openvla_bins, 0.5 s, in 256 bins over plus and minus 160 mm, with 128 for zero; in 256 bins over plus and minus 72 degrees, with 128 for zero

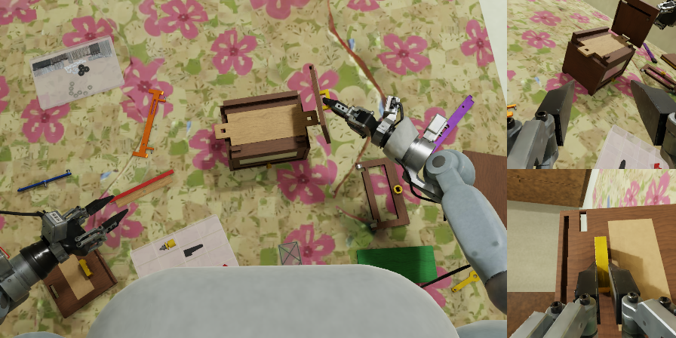R 162 -148 1047, -79 -53 31, 24 21 95, 10. L -276 74 959, 71 -55 44, 70 53 -48, 48. Camera 1200, 0 -26 -97

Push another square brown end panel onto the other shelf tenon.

128 128 128 128 128 128 0 104 168 151 101 112 109 85
